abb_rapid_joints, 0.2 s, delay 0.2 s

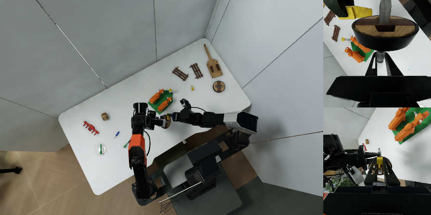R joints 50 101 -60 -5 -8 71, 309 -2 224, 58 53 -62, -19 -65 -73, 14. L joints -27 121 -97 51 -30 99, 328 72 159, -10 -54 -83, -79 55 -26, 20. Camera 119 148 1462, 20 -10 -98, -46 -89 0
T_ROB_R: MoveAbsJ [50.2,101.1,-60.3,-5.2,-8.5,70.6], vmax, fine, tool0;
T_ROB_R: g_MoveTo 13.6;
T_ROB_L: MoveAbsJ [-26.6,121.1,-97.3,51.1,-30.1,99.3], vmax, fine, tool0;
T_ROB_L: g_MoveTo 19.7;

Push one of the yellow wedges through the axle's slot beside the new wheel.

T_ROB_R: MoveAbsJ [50.9,101.3,-59.4,-6.4,-9.2,71.1], vmax, fine, tool0;
T_ROB_R: g_MoveTo 0.0;
T_ROB_L: g_MoveTo 0.0;
